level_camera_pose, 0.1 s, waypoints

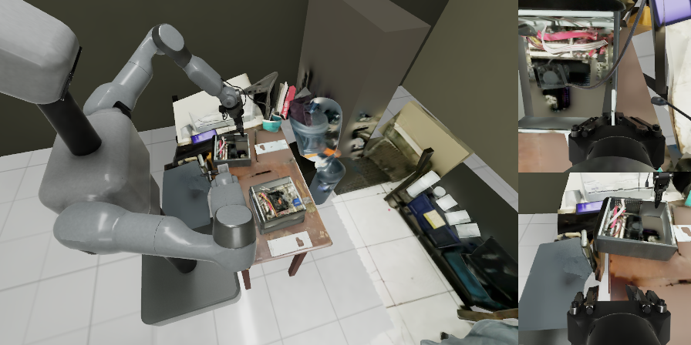R -166 940 643, -17 77 62, 96 0 27, 50. L -91 978 982, 16 99 3, -12 -1 99, 8. Camera 1024, 0 81 59, 100 0 0
R458735411483577562596500527050 L477744496516599503488499599008

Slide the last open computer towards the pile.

L481744482517599502488499599000
